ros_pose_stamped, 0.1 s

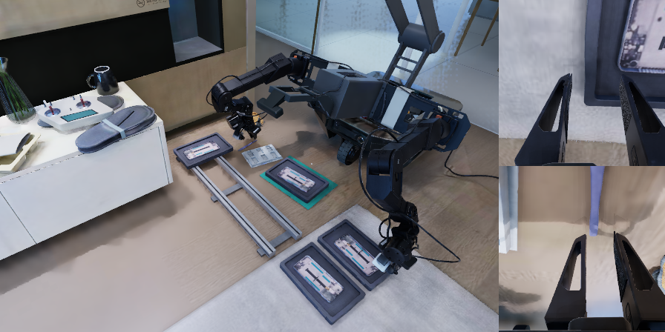R 77 -422 35, -29 -2 -96, 6 -100 1, 21. L 241 467 88, 0 0 -100, -8 -100 0, 33. Camera 964 611 1024, -48 -58 -66, -77 64 0
right_pose: {position: {x: 0.0772, y: -0.4216, z: 0.0347}, orientation: {x: 0.989, y: 0.030, z: -0.145, w: 0.007}}
right_gripper: {position: 0.0207}
left_pose: {position: {x: 0.2412, y: 0.4675, z: 0.0881}, orientation: {x: 0.999, y: -0.038, z: 0.001, w: 0.001}}
left_gripper: {position: 0.0335}

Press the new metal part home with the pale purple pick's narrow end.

right_pose: {position: {x: 0.0799, y: -0.4198, z: 0.0141}, orientation: {x: 0.983, y: 0.039, z: -0.180, w: 0.007}}
right_gripper: {position: 0.0205}
left_pose: {position: {x: 0.2415, y: 0.4675, z: 0.0882}, orientation: {x: 0.999, y: -0.038, z: 0.002, w: 0.000}}
left_gripper: {position: 0.0338}
